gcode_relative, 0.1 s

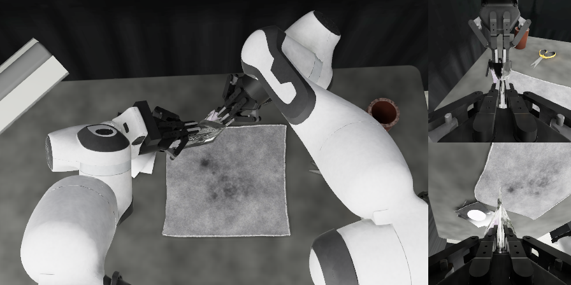R 580 4 199, -24 59 -77, -92 -39 -1, 9. L 546 86 206, 30 -81 -50, -94 -35 0, 6. Camera 152 49 1268, 32 -1 -95, -4 -100 0

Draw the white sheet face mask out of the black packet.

T1 G91 G1 X0.0 Y0.0 Z0.0 A0.0 B0.0 C0.0 S0.4
T2 G91 G1 X0.0 Y0.0 Z0.0 A0.0 B0.0 C0.0 S0.0
